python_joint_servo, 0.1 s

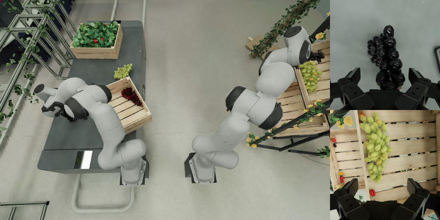R joints -30 13 -16 -89 -42 129 -57, 460 -842 505, -4 -76 -65, -22 -63 74, 85. L joints 19 36 37 -105 -32 132 -79, 393 762 110, 5 0 -100, 96 29 5, 85. Camera -183 26 1204, 46 -1 -89, -2 -100 0
right.servo_j([-0.525, 0.224, -0.279, -1.545, -0.728, 2.258, -0.993])
right.gripper.move(0.085)
left.servo_j([0.339, 0.625, 0.648, -1.841, -0.557, 2.308, -1.372])
left.gripper.move(0.085)

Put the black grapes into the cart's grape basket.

left.servo_j([0.344, 0.622, 0.646, -1.839, -0.562, 2.306, -1.367])
left.gripper.move(0.045)
